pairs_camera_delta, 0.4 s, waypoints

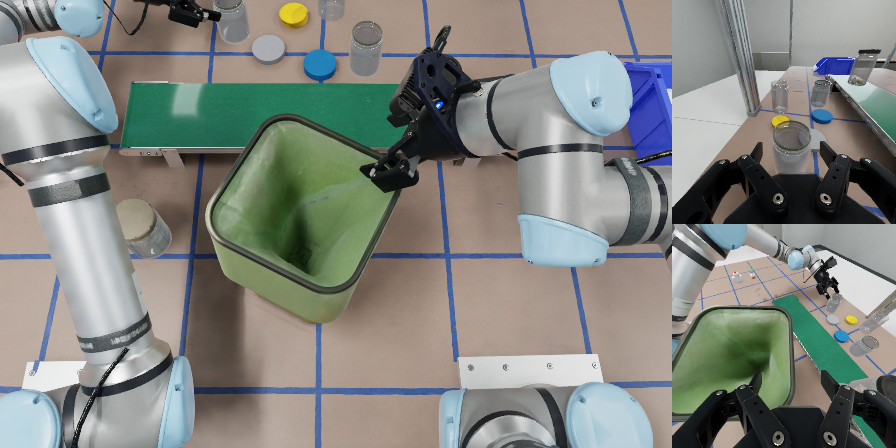R 58 -107 715, -57 4 82, 45 -82 35, 88. L -246 -466 1081, 86 3 50, 19 91 -37, 87. Camera 926, 3 -38 -93

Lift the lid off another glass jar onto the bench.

R: position x=+0 y=+0 z=-1 rotation rx=+0.0 ry=-0.1 rz=+0.0 grip=+1 | L: position x=-39 y=+19 z=-10 rotation rx=+0.0 ry=-2.0 rz=-0.3 grip=-1
